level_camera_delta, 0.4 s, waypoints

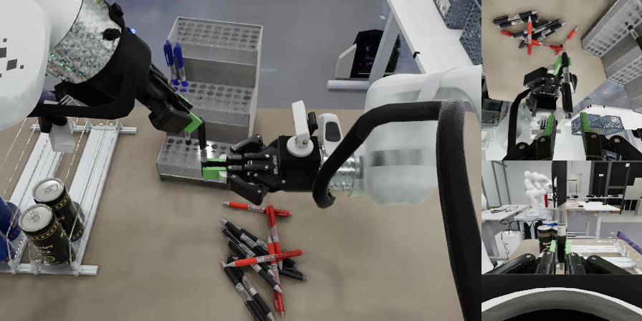R -37 513 420, -100 0 0, 0 0 100, 10. L -62 389 408, 52 82 25, -44 1 90, 33. Camera 719, 2 76 65, 100 -2 0

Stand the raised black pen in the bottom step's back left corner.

R500500500500500500490 L514526511500500500497
